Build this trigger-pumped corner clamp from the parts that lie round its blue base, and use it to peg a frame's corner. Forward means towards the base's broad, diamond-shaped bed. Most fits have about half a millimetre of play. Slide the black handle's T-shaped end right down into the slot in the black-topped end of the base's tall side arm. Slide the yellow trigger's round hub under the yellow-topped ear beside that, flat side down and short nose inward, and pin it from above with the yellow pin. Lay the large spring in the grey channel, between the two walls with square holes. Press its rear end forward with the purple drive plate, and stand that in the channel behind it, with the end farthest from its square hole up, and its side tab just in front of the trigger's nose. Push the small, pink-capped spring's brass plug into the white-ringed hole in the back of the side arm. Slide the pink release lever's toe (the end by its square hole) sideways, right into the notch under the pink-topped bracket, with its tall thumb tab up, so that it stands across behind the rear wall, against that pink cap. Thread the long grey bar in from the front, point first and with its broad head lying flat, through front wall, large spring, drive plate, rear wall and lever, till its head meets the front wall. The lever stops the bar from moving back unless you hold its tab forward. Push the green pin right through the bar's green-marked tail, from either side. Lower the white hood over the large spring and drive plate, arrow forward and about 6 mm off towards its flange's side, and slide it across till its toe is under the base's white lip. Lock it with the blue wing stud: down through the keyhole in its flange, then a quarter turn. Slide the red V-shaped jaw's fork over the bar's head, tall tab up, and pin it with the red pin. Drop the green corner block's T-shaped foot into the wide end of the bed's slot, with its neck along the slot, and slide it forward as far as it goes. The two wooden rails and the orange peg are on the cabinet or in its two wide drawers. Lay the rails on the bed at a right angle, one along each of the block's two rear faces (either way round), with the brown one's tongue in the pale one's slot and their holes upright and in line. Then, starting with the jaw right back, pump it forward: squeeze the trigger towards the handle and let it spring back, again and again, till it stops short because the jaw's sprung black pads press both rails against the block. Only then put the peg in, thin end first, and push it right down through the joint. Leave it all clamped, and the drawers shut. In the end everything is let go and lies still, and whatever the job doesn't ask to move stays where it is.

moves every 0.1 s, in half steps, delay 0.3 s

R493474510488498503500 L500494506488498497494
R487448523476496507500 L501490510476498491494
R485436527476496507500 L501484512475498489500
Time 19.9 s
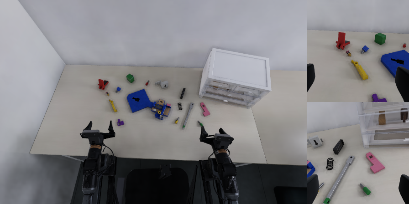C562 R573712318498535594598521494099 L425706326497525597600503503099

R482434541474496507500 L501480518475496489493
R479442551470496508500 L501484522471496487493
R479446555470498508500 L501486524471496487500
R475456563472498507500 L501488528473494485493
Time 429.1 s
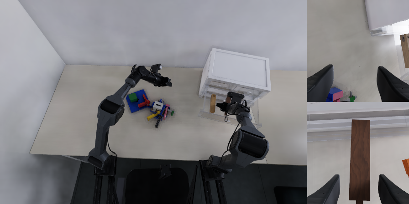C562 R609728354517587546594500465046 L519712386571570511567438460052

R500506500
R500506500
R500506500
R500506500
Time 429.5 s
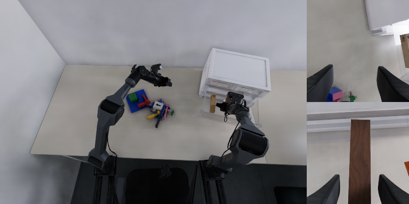C562 R609729354518587546594500465046 L519712386571570511567438460052

R500506498
R500504498
hold
hold
R500500500500502500465
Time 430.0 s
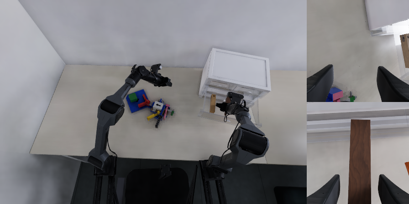C562 R609730354518587546594500465046 L519712386571570511567438460052

R500500500500502500465
R500500500500502500480
R500500498500500500489
R500500498500500500489
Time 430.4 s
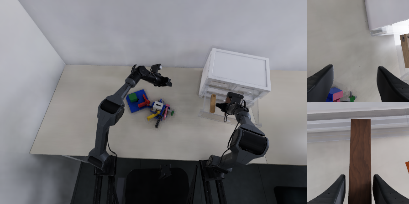C562 R609730355518587546593500464028 L519712386571570511567438460052

R500502498500500500489
hold
hold
hold
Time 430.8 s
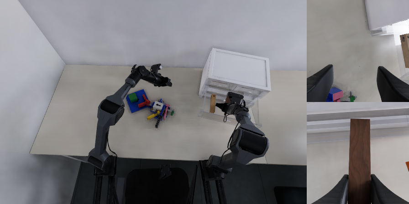C562 R609730355518587546593500464024 L519712386571570511567438460052

hold
R498476498
R498454498
R486424495512500499490
R476398499524500495490
R462384496538500492490
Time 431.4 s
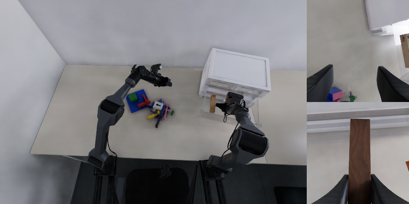C562 R609730354518587546593500464024 L519712386571570511567438460052

R447386487542500494490
R445394477546498496490
R447394477550498497490
R445406483548498502490
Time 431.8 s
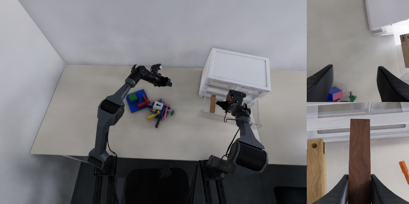C562 R605717353519582554593502464024 L519712386571570511567438460052

R441416489546496508490
R436434509541496516490
R433448523537494518490
R432464543529494525490
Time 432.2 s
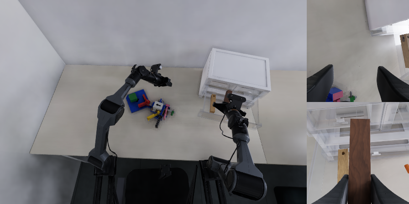C562 R594701349519565574594510468024 L519712386571570511567438460052

R435476555523494525490
R447484555517494521490
R445494557513494521490
R441496557511494521490
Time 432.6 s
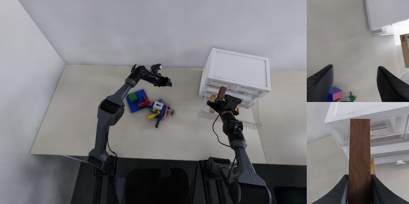C562 R584696351511554584593524473024 L519712386571570511567438460052

R435498561511494525490
R456490546509498518490
R452490544509498518490
R442496545509494520490
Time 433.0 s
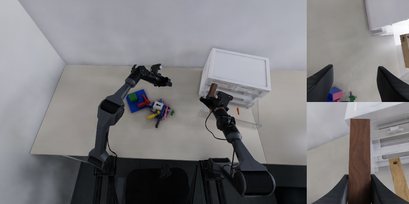C562 R573699360500552586590537478024 L519712386571570511567438460052

R430502550507494524490
R450494539507496518490
R448496535509494516490
R438500535509494518490
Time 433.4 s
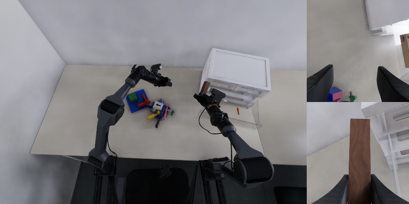C562 R564703365492551586586547480024 L519712386571570511567438460052

R424506538507492522490
R445496531507494516490
R445498527507494516490
R435504527505494518490
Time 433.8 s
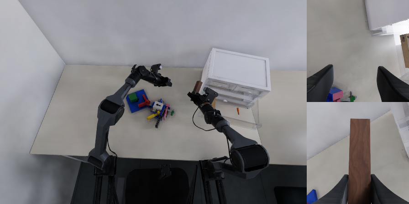C562 R555707369485550585582555482024 L519712386571570511567438460052

R421510528505492520490
R441500523505494516490
R443500519505496516490
R435506517505494518490
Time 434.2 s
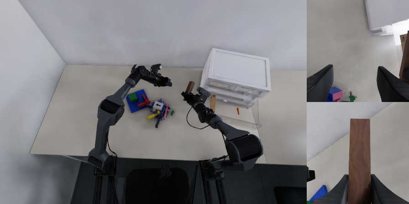C562 R545712372478550584577562484024 L519712386571570511567438460052

R427510516505494520490
R443504515505496518490
R451498513505496516490
R455496512505496514490
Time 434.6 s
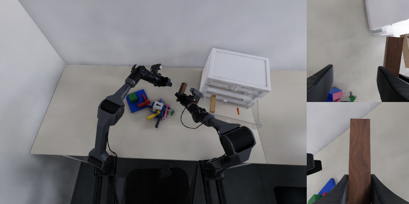C562 R535717373471550582573567485024 L519712386571570511567438460052

R457496512505496512490
R460494510505496510490
R466490510505496510490
R473488511506498510490
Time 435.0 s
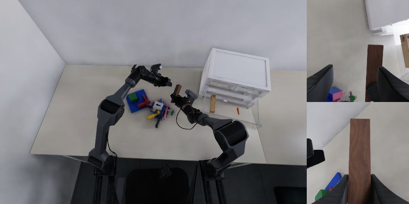C562 R528720373467549581568571485024 L519712386571570511567438460052

R475486511506498508490
R475486511506498506490
R475486511506498508490
R477488511506498508490
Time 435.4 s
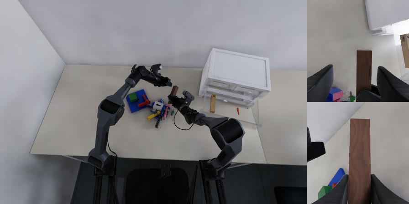C562 R524723372464549579566574484024 L519712386571570511567438460052

R483484513506498508490
R487480513506500506490
R489478515506500504490
R491478514506498504490
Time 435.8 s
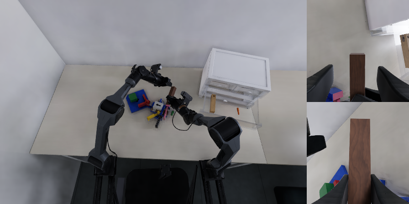C562 R521724372462548579565575485024 L519712386571570511567438460052

R493480512506500502490
R493482510506500502490
R494486508
R496490506
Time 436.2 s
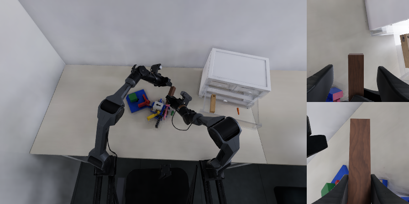C562 R520724372461548579563576485024 L519712386571570511567438460052

R498494504
R500496502
hold
hold
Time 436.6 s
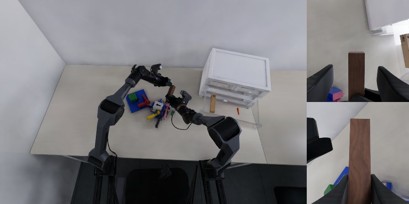C562 R519723373461546580563576487024 L519712386571570511567438460052

hold
L510510499500498498500
L520520499500496498500
L518518501
L520524501
L520524503498496498500
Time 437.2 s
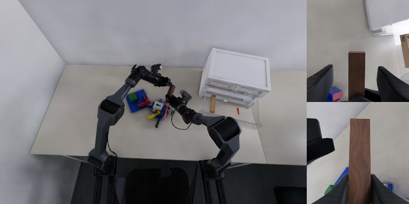C562 R519722374461545580563576488024 L519712386571570511567438460052

L514518503
L514514503
L514510505
L514510505
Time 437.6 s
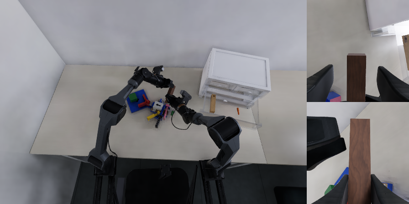C562 R519722374461545580563576488024 L522715386571570511567438460052

L516510507
L516508507
L516508507
L510504505
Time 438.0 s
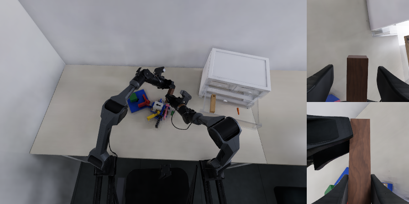C562 R519722374461545580563576488024 L524718386571570511568437461052

L506500506
L504498506
L502496506
L502496506
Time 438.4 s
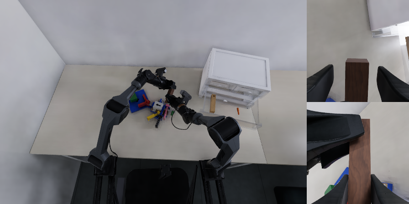C562 R519722374461545580563576488024 L526720386571570511568437461052

L502498506
L502498504
hold
hold
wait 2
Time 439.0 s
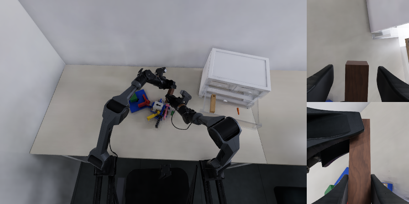C562 R519722374461545580563576488024 L526719387571569512568437462052

L500500500498500500462
L500500500498500500462
L500500500500500502476
L498502498500500502489
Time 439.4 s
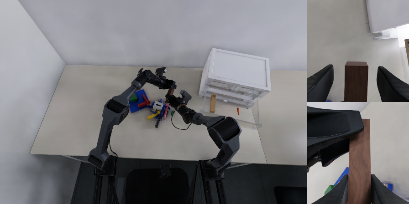C562 R519722374461545580563576488024 L526719387571569512567437462045

L498502500500500502489
L498502500500500502489
hold
hold
hold
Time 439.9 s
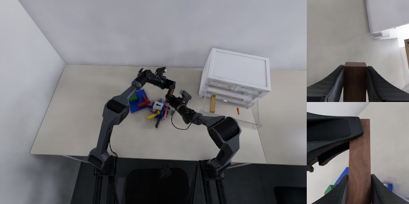C562 R519722374461546580563576487024 L527719387571569512567437462026

hold
R500500500500500500514
R500500500500500500512
R500500500500500500507
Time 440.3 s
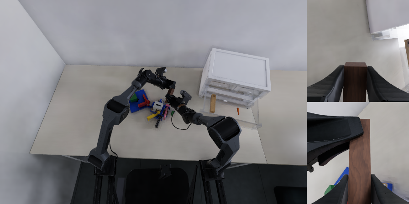C562 R519722374461546580563576487024 L527719387571569512568437462026

hold
hold
hold
R505494488
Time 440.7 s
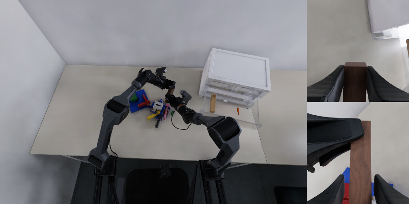C562 R519722374461545580563577488035 L526720387571570512568438462026

R511490475
R514488469
R511494477
R509496480
R509496480
R511496479
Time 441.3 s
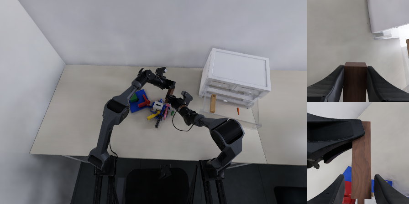C562 R520720371461545580563577488035 L526720387571570512568438462026

R509498480
R509498480
R509500480
R507502482
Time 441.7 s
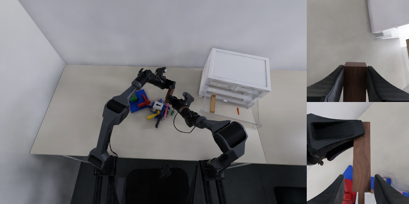C562 R522718369461544581562577488035 L526720387571570512568438462026

R505506486
R503508490496498496500
R504508492496498496500
R504510492
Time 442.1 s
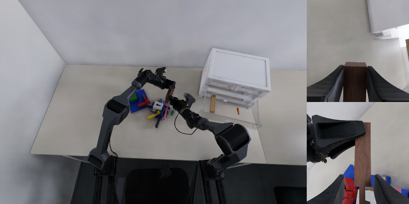C562 R523717367461543581562578489035 L526719387571570512568437462026

R502508492
R502508494
R500504496
hold
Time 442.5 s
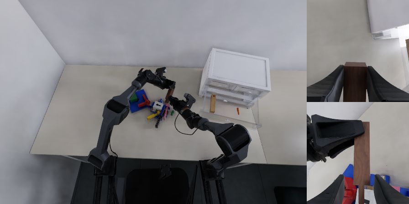C562 R523717366461544581562577488035 L526719387571570512568437462026

hold
hold
R525488513499502488500 L480508505496494508490
R549476528501502478500 L459518512493488516490
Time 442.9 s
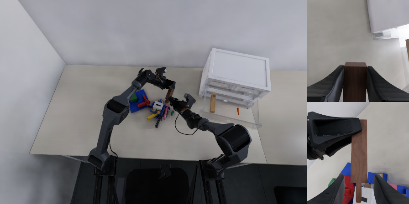C562 R523718366461545580563577488035 L526719387571570512568437462026

R560470535501502474500 L449524515491484520490
R566462539501504472500 L439524519491480522490
R570458535500502470500 L433520523493478524490
R570458531501502472500 L433516523493478524490
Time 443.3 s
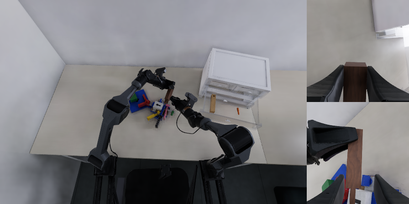C562 R526717366463548579567573487035 L525721387569572512570439464026

R573456524499504472500 L431512524495478524490
R575456520498502470500 L431508524495476522490
R577456516499502472500 L431504526497476522490
R579454510497504474500 L429500526499476522490
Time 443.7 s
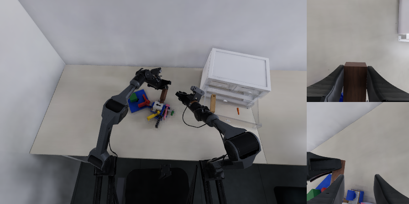C562 R539711371473555579579559486035 L515726390556582514582448477026

R580454504495504472500 L429498528501474522490
R578454500495502472500 L431496528501474520490
R580462492493502472500 L423494530503472522490
R583468484489502473500 L417496530503470524490
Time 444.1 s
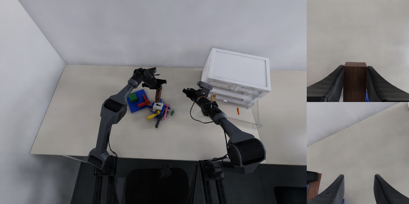C562 R552705373483560578588545484035 L505729393543588517590458489026

R565476487489502481500 L429492528503474520490
R563490483485502481500 L423492526505472522490
R563504481481502481500 L415492528505468524490
R549504485485502487500 L433490523505476518490
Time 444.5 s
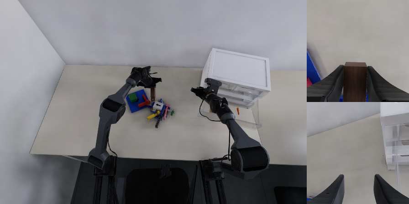C562 R565700371494567574594529482035 L494730396530593522595469502026

R545520484481502489507 L427504520503474520490
R545538482475502487507 L421514518501472522490
R537534486480502491500 L433514515501476520490
R535548482476502491500 L428528510499476522490
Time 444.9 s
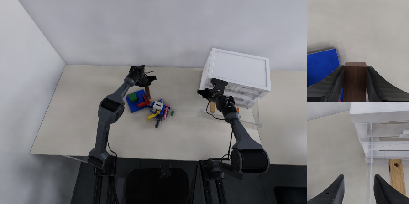C562 R573701367500574568596518479035 L484731399517595525597479515026

R533552480474502493500 L430538506497478522490
R531556478474502495500 L432544503495478522490
R521542485480502497500 L448534503495484516490
R517534485484502499508 L464530502497490512490
